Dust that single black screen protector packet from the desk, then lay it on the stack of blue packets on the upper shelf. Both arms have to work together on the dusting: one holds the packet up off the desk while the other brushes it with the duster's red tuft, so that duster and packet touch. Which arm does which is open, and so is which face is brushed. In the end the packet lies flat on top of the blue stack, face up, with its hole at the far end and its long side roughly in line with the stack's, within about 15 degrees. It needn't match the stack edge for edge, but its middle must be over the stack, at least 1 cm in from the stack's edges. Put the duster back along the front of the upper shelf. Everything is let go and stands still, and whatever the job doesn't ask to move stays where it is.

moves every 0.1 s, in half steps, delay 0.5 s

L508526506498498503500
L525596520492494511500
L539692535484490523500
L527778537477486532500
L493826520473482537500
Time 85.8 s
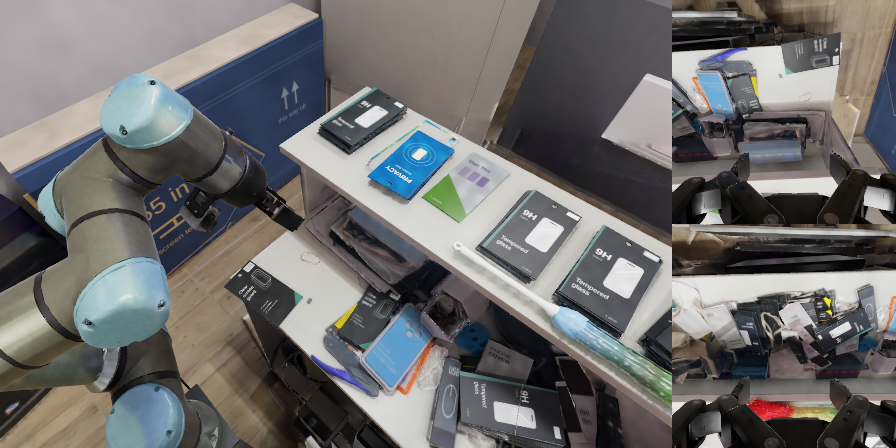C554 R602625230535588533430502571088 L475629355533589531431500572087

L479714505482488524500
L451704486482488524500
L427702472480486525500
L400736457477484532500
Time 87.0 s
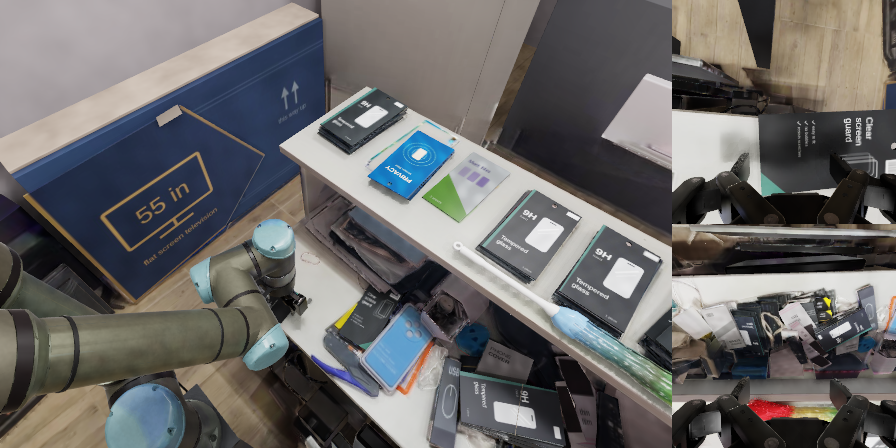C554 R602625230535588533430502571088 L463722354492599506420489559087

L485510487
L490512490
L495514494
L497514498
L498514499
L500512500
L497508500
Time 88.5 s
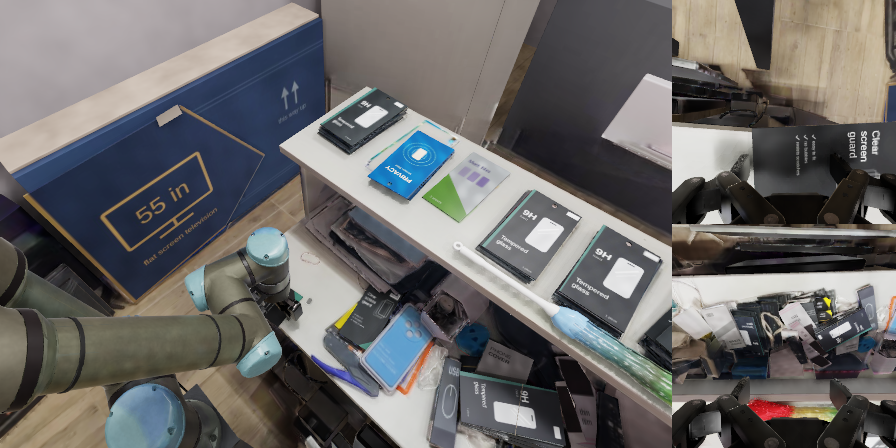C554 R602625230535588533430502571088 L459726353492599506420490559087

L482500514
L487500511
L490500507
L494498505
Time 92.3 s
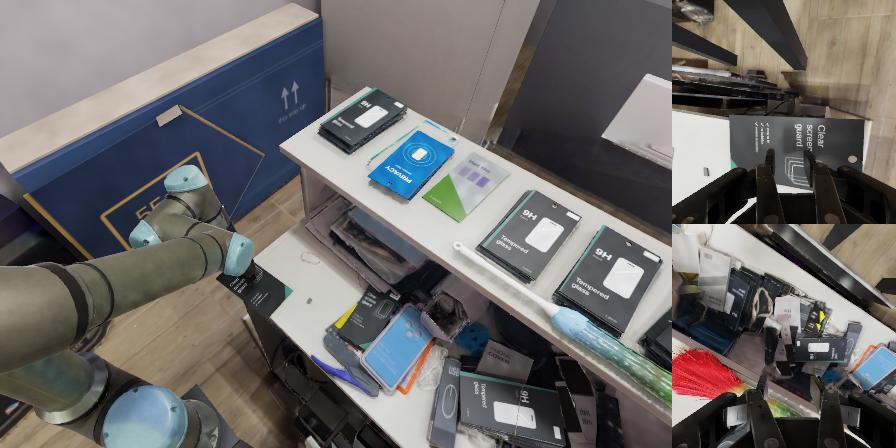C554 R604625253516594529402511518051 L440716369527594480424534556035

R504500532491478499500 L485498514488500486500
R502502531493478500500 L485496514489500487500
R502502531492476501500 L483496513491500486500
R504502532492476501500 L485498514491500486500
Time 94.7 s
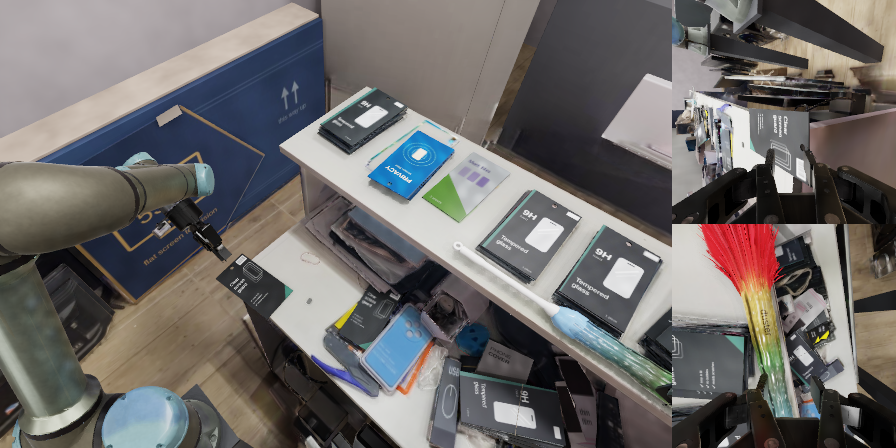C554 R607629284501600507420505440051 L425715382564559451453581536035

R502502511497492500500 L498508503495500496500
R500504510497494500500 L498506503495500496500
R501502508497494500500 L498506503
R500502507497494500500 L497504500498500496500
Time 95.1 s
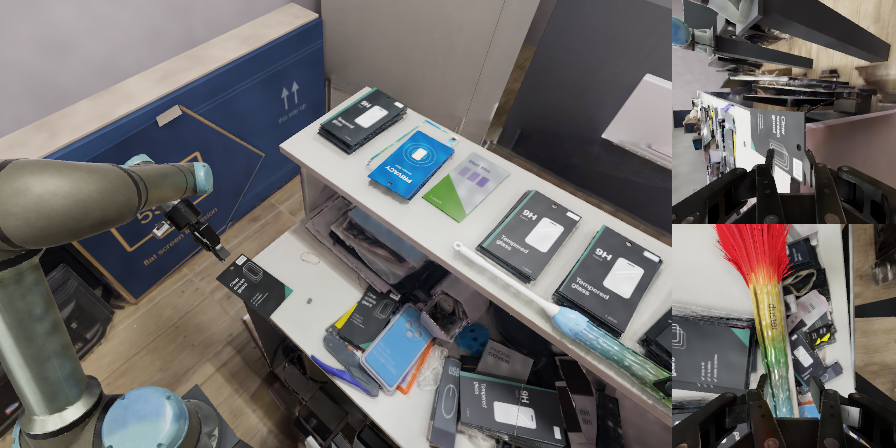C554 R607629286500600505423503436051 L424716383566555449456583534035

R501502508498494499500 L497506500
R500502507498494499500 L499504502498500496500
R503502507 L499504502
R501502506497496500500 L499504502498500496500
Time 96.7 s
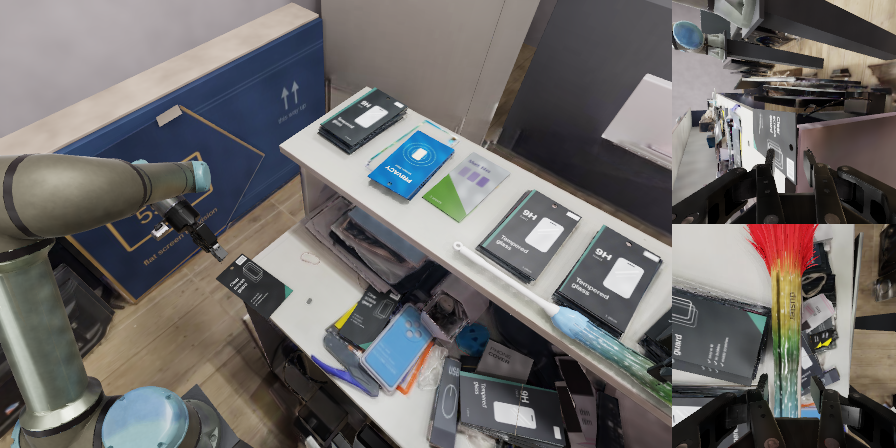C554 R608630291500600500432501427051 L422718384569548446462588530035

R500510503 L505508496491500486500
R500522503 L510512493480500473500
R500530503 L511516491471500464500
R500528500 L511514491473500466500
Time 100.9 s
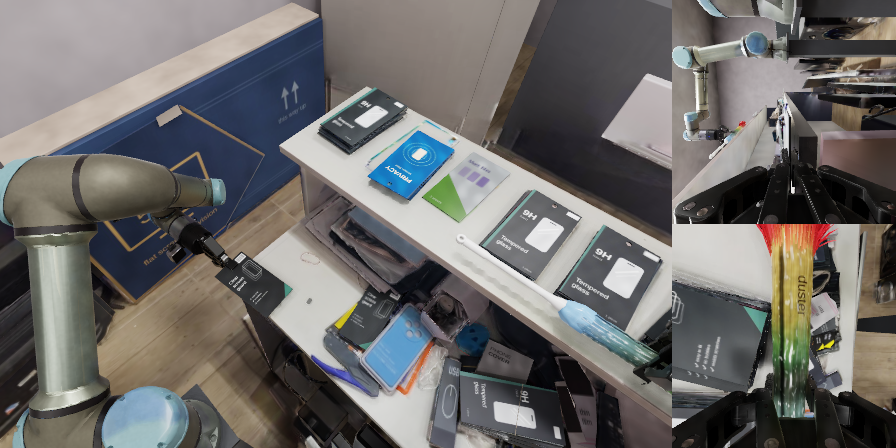C554 R608637291500600500432500427036 L430719378579500439500600500003

R483486510500520500490 L509472491
R480486510500524500490 L511472488
R477486511500528500490 L512474487
R476488512502530501490 L512472487500502500497
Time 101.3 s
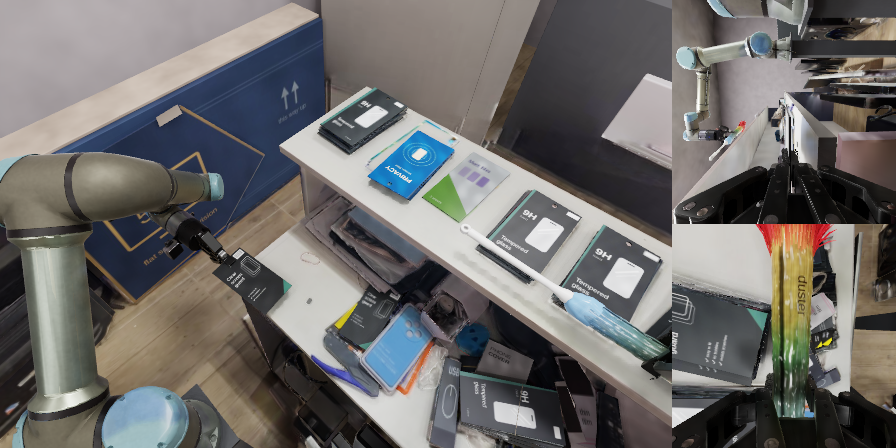C554 R606632292500600500428500431036 L430714377579500439500600500003

R476490512502528501490 L512474487
R473490513502530501490 L513472485
R475492511500528500490 L513474485500502500497
R473492513500528500490 L513474485
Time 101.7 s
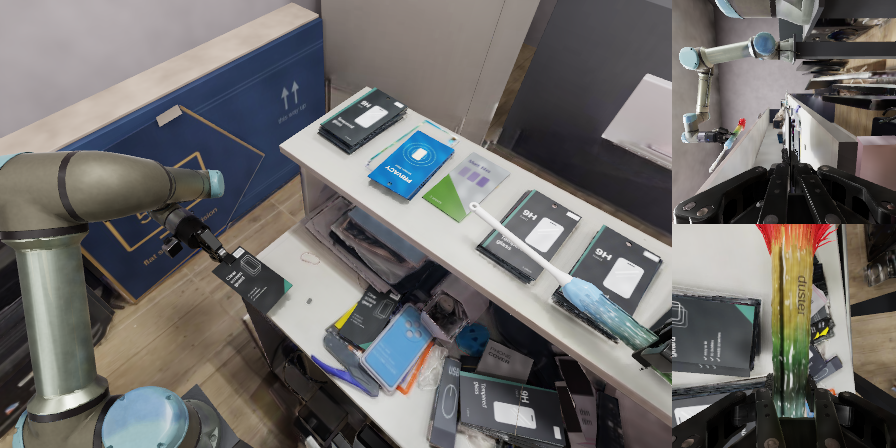C554 R603629294500600500418500443036 L432709375579500438500600500003

R473492513500530500490 L515474486
R475492511500530500490 L514476488500502500497
R475494511502530501490 L514476488
R473494513503530500490 L515476486
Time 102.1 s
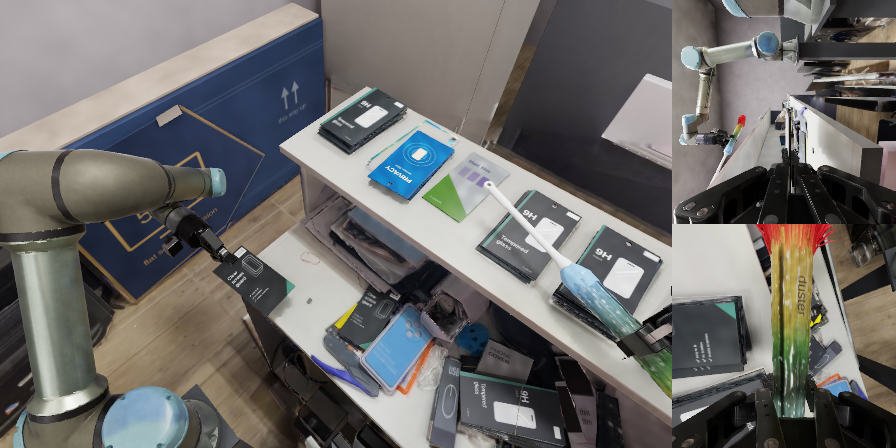C554 R598627296500600501409500460036 L434704373578500437500600499003

R473496513503528500490 L516478485503502500497
R475498514501528498490 L518478488
R473498513500530500490 L519478487
R475498514500530500490 L518478488500502500497
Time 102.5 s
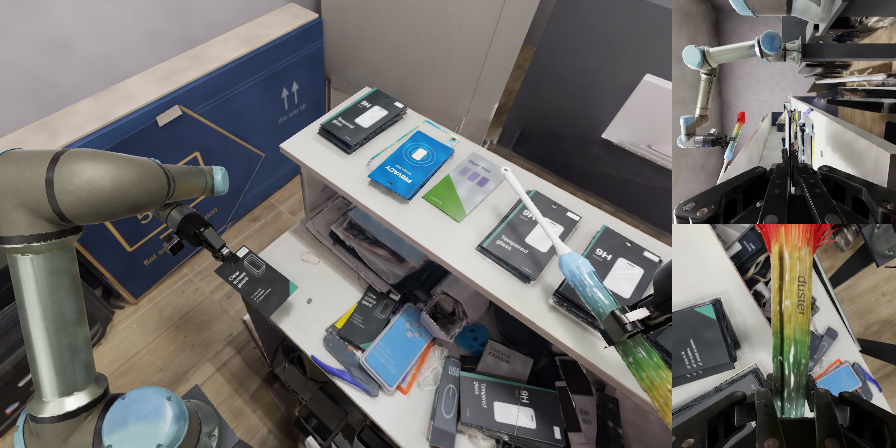C554 R594626299500600501403500477036 L436700371577500436500600499003

R475500511502528501490 L519480487
R473500513503528500490 L521482488
R473502513503528500490 L521482488
R474500516501530498490 L523482489500502500497
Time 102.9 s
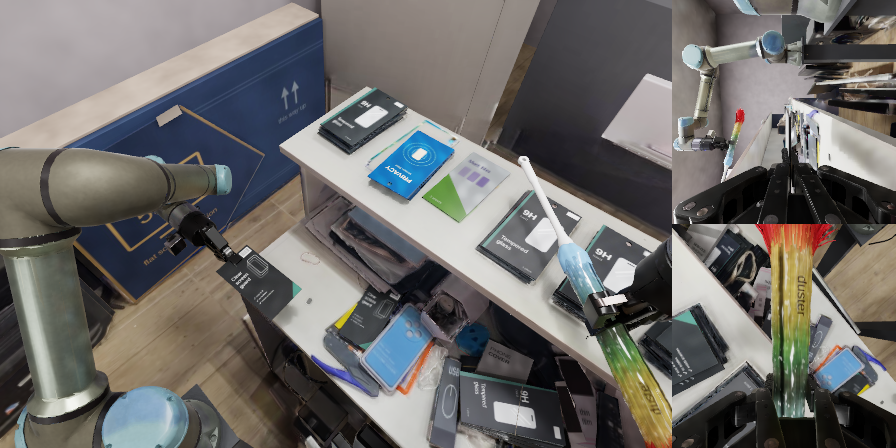C554 R588626301500600502400500496036 L440696368576500435500600500003

R475502514501530498490 L523482489
R473502513503530500490 L523482489
R475504511503530500490 L523482489500502500497
R473502513503530500490 L525482489
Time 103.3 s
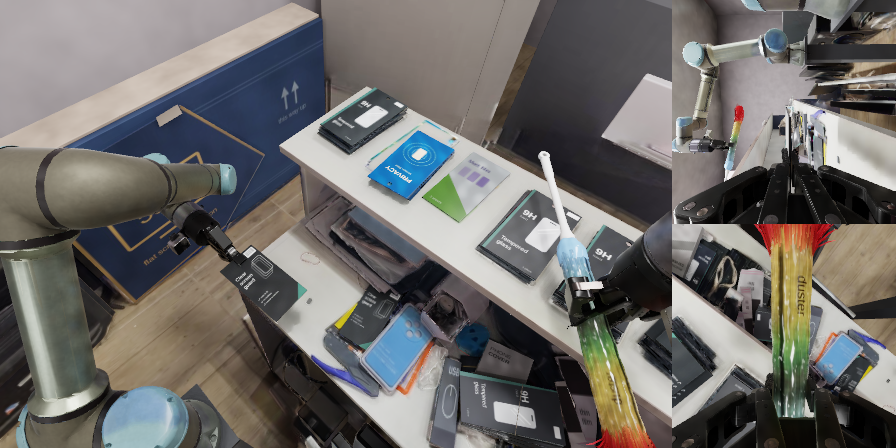C554 R584625304501600504401500514037 L443693366576500435500600500003

R475502514501528498490 L525484489
R475502514501528498490 L523484489
R473504513501530498490 L523484489500502500497
R473506513503530500490 L523484489
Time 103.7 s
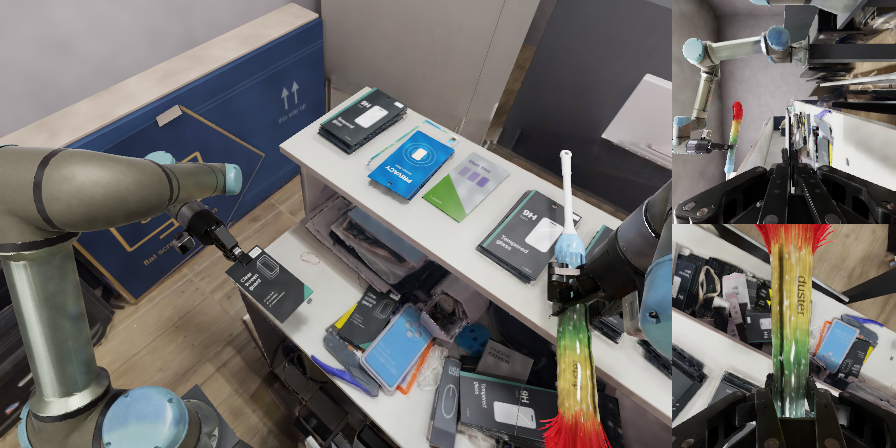C554 R579626306502600505405500533037 L447690364575500434500600500003

R473506513503530500490 L525484489
R473504513504530498490 L525482489500502500497
R473504513502528497490 L525484489
R475506511502528497490 L523484489
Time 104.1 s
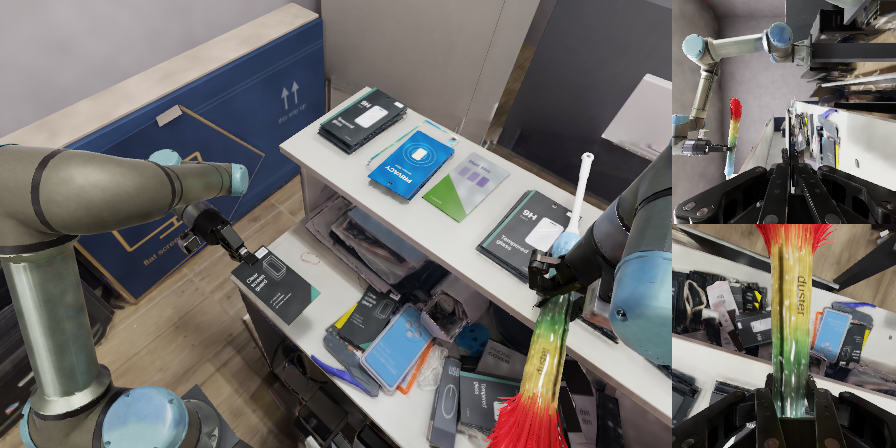C554 R574626309504600505413501550037 L452688362574500433500600500003

R473506513501530498490 L525484489500502500497
R476508512501530498490 L523482489
R475506514502528497490 L525484489
R477506515502530497490 L524484488
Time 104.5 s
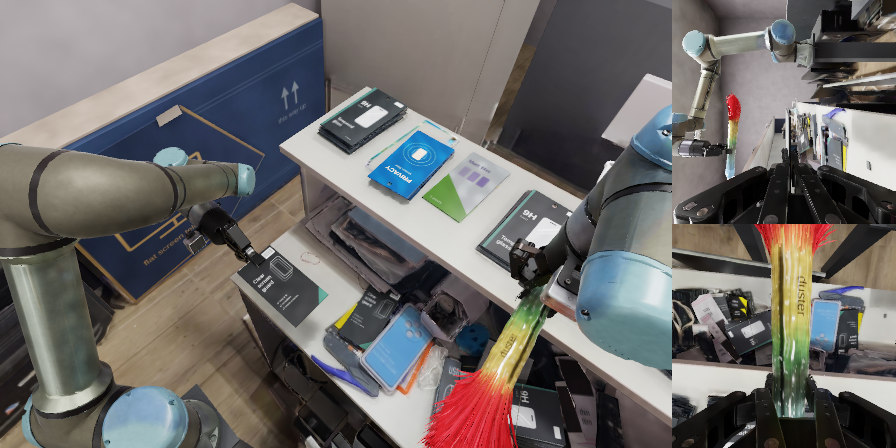C554 R569627311506600506424500565037 L456685360573500432500600500003

R475508514502528497490 L525484489500502500497
R476510512501530496490 L523484489
R475510514501530496490 L524484490
R476510512500530497490 L524484490501502498497
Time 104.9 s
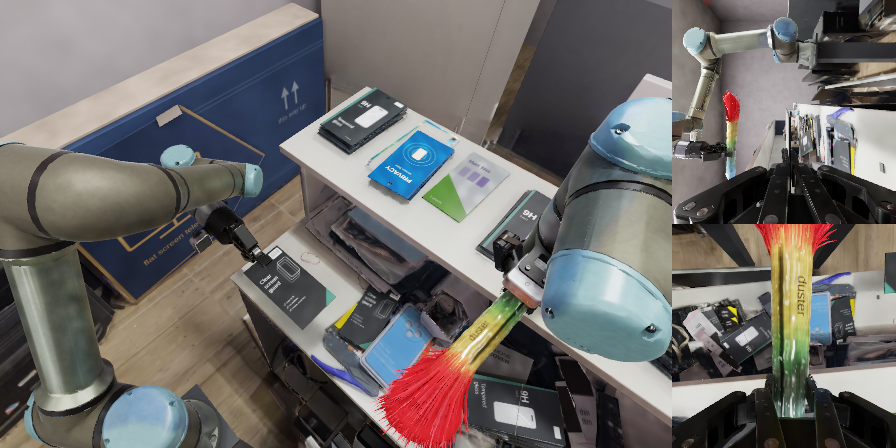C554 R564627313508599506438500578037 L460682358573500431500600499003

R475508514502528497490 L524482490
R473510513501530496490 L524482488
R475510514501528496490 L523482489
R478512514501530496490 L524484488502502501497
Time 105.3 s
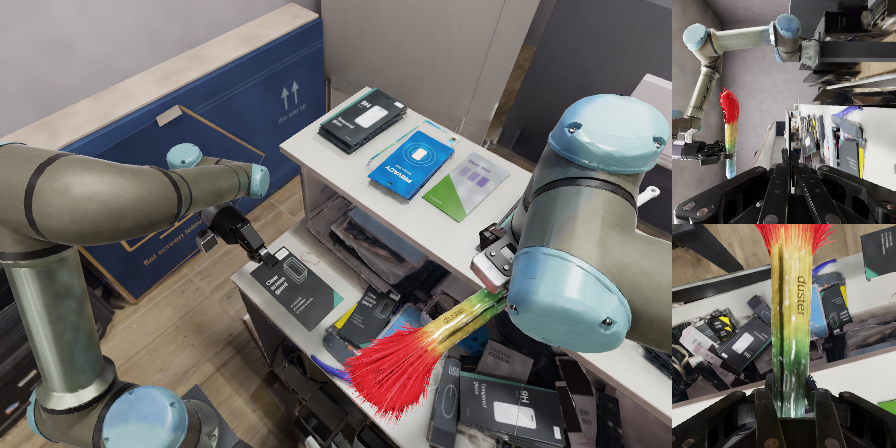C554 R560629316512599505454501589037 L465680357572500431500600499003

R476510512501530496490 L525484489
R475510514501530496490 L525484489
R475510514501528496490 L523484489
R475510514501530496490 L521482491
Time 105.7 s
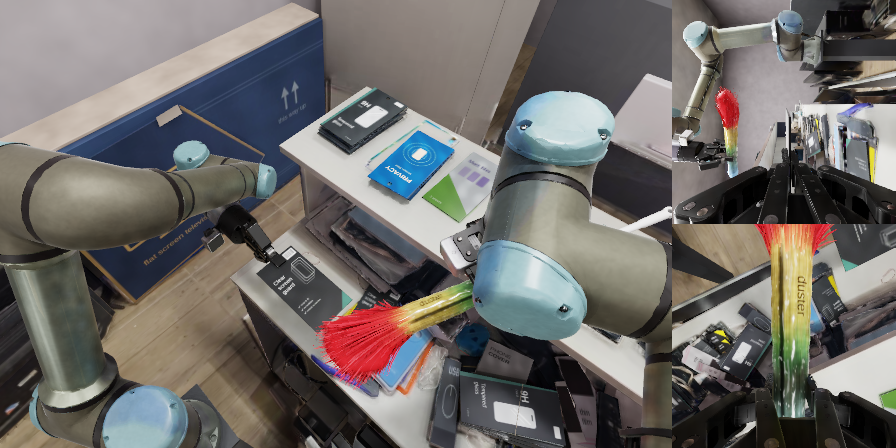C554 R555630318515599504471501596037 L469677355571499430500600499003

R476510512501528496490 L520482490
R477508511501528496490 L519482491
R479508509499524494490 L516482492
R480508510498524496490 L514484495500502500497
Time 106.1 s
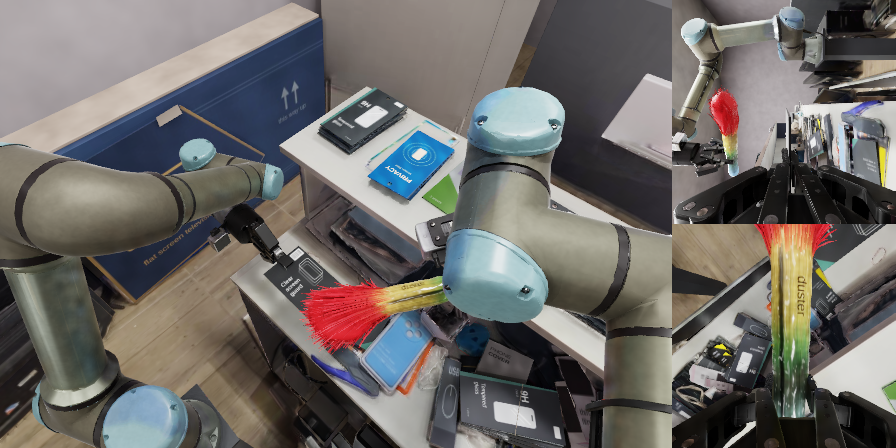C554 R550632320518598501489501599037 L474674353571500429500600500003

R483508510500520497490 L511486495
R486508509500518497490 L511486495
R485506507500516497490 L511486495
R487506508500516497490 L511488495
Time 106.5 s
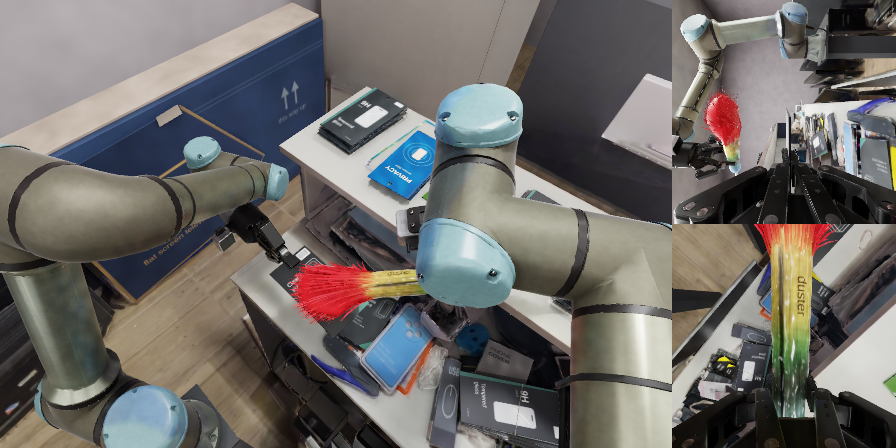C554 R546633322521598498507500600037 L477671351571500429500600500003

R488506506500514497490 L510490497
R494504505498508499490 L507488497
L504488498
L502488497
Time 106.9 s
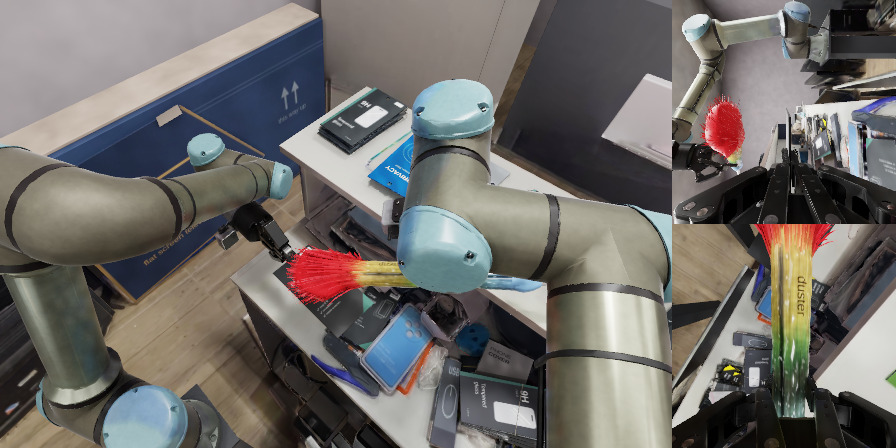C554 R543634324523597495519500598037 L479669350570500429500600500003

L502488497
L503488500
L503490500
L503492500
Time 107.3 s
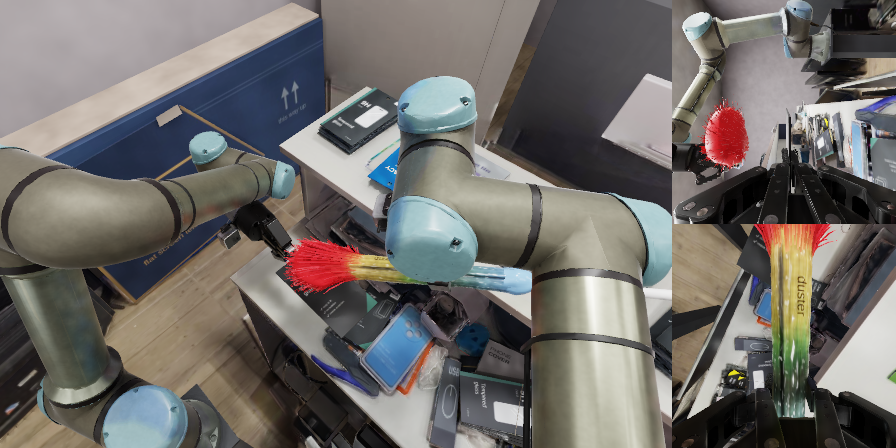C554 R541634325523597494525500597037 L480667350570500429500600500003

L501492498
L500492500
L500492500
L503492500
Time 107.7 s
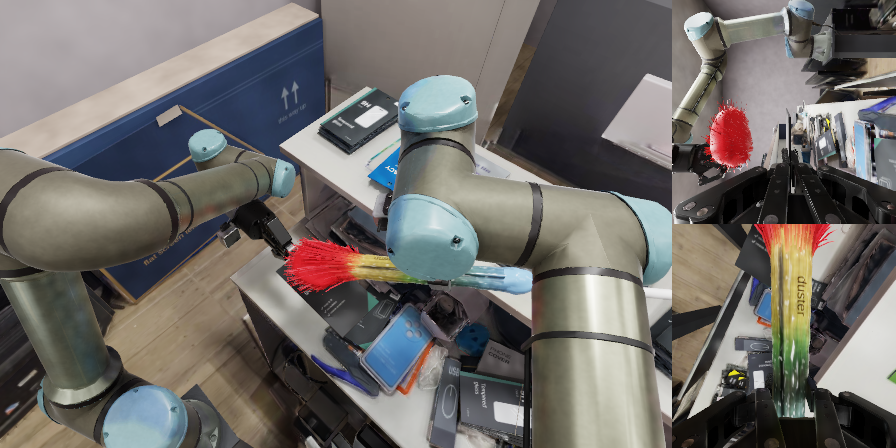C554 R541635325523597493525501597037 L481665350570500429500600500003

L501494498
L500494500
L500494500
L500494500
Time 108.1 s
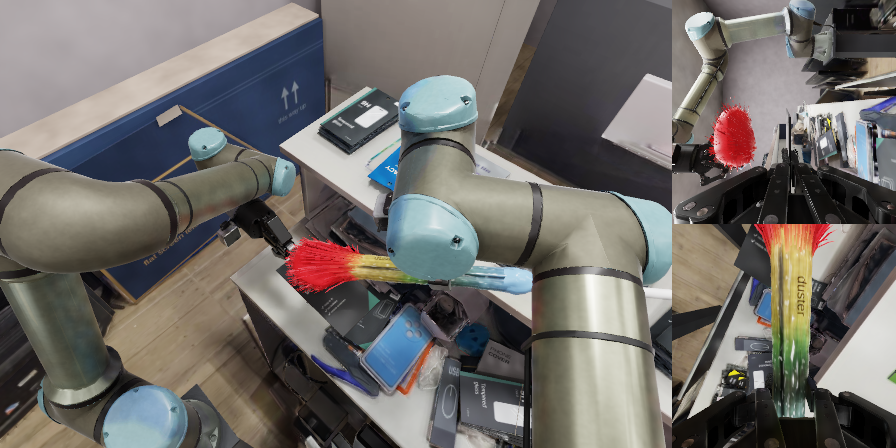C554 R541635325523597493525501597037 L481664350570500429500600500003

L500492500
L500492500
L500492500
L500494500
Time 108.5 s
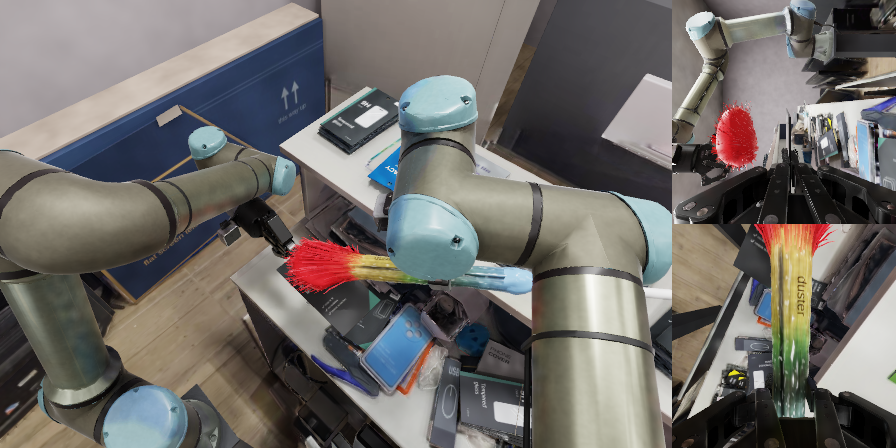C554 R541635325523597493525501597037 L481663350570500429500600500003

L500496500
hold
hold
hold
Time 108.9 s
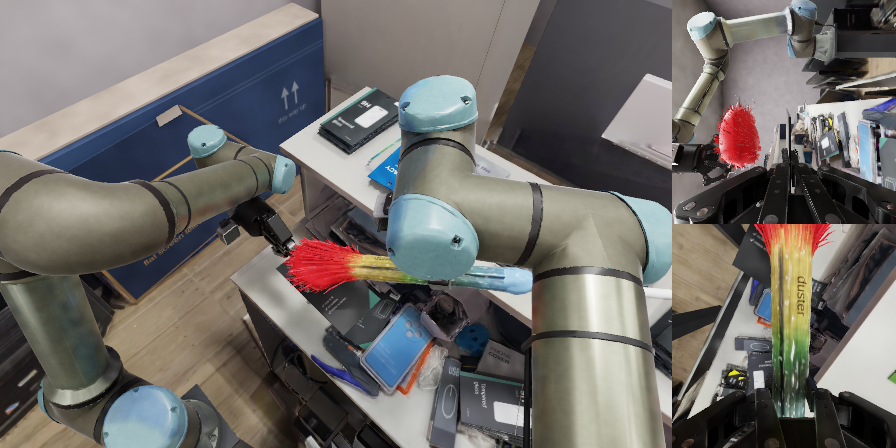C554 R541635325523597493525501597037 L481662350570500429500600500003

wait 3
R501500498500496490490
R503500500498490479490
R501500498496486472490
R500496500496486472490
R500498500494488474490
R500498500494488474490
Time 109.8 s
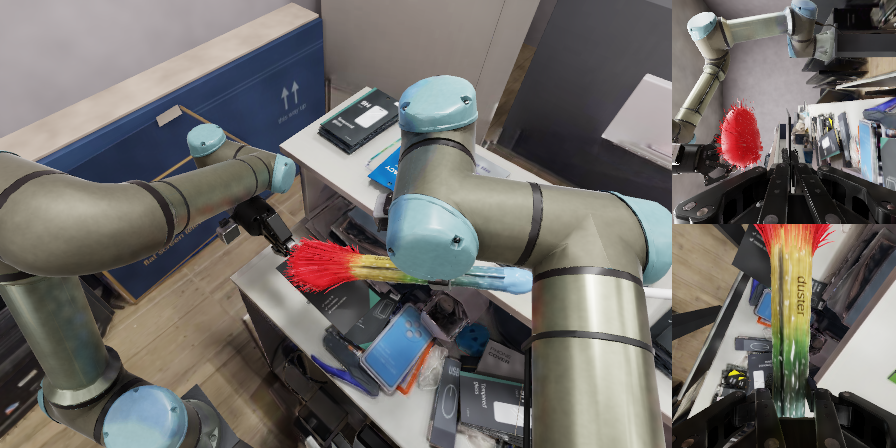C554 R542635325524597493525500597037 L481662350570500429500600500003

R501500498496502482490
R498502499497514490490
R500500500500526497490
R498500499500526497490
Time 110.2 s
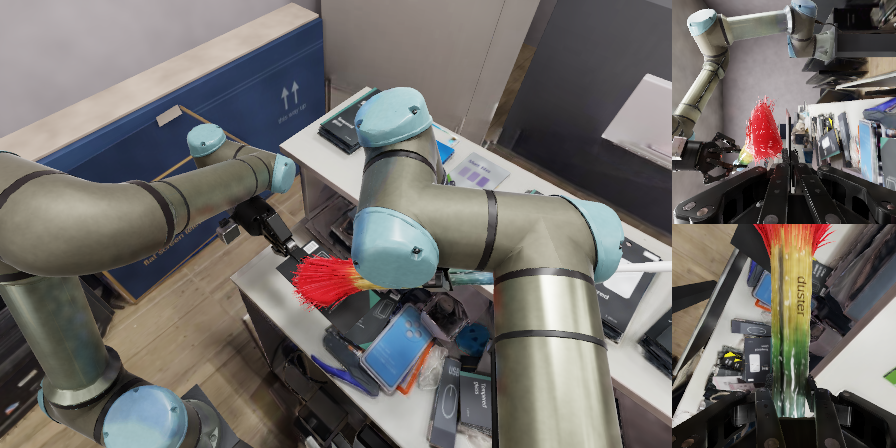C554 R542635325542591493516500599037 L481662350570500429500600500003

R500500500500526497490
R498502499500526497490
R500500500500526497490
R500500497501524498490
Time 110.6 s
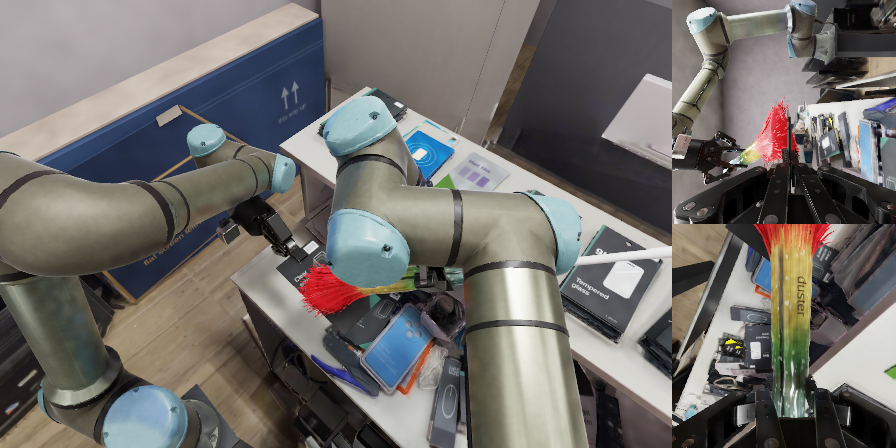C554 R542634325548587489522501598037 L481662350570500429500600500003

R500500500501504498490
R500502500498484499490
R502500501500470497490
R500496500500468497490
